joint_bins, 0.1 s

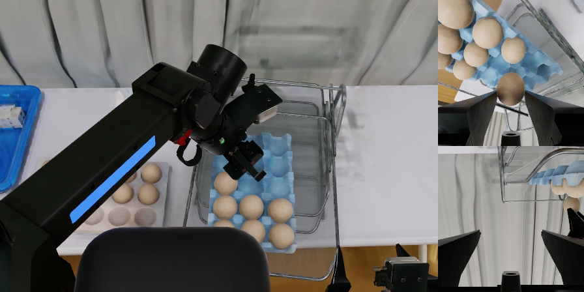R joints 2 4 1 0 1 2, 250 -247 243, 99 2 -12, -2 100 1, 86. L joints -35 123 120 -57 8 20, 422 -67 250, 26 -40 -88, 83 56 -1, 39. Camera -7 -5 856, 59 -4 -80, -3 -100 3

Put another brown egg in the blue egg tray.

128 128 128 128 128 128 255 124 127 123 133 126 125 96
